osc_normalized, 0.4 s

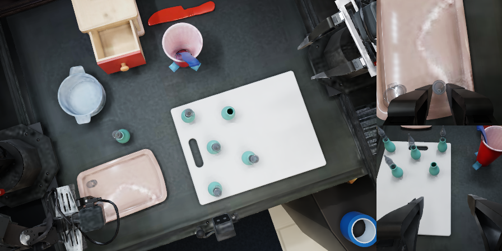R -15 -263 220, -5 76 -65, 100 7 0, 61. L -169 299 25, -3 -38 -93, -100 8 0, 19. Camera -106 25 753, 8 -3 -100, -32 -95 0

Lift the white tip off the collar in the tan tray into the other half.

[0.000, 0.000, 0.000, 0.000, 0.000, 0.000, -1.00, -0.006, -0.001, -0.043, 0.000, 0.000, 0.000, 0.64]
